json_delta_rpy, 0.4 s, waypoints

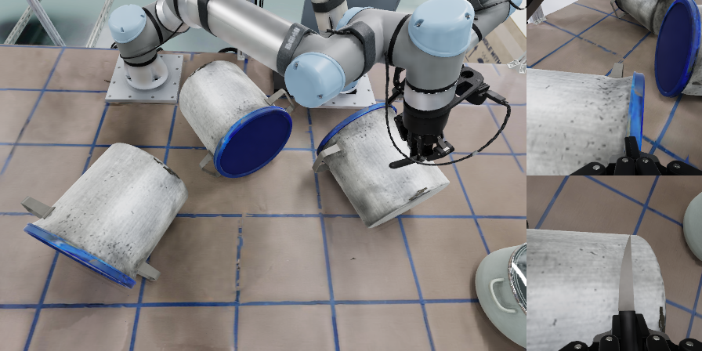R 526 382 290, 7 38 -92, 90 37 22, 17. L 333 382 260, 39 -66 -65, -84 -55 5, 0. Camera 867 4 795, -49 6 -87, 2 100 6

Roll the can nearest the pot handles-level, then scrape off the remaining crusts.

{"right": {"position": {"x": 16.4, "y": -31.4, "z": 28.4}, "rotation": {"roll": 0.5, "pitch": 1.9, "yaw": -4.0}, "grip": 0.00}}
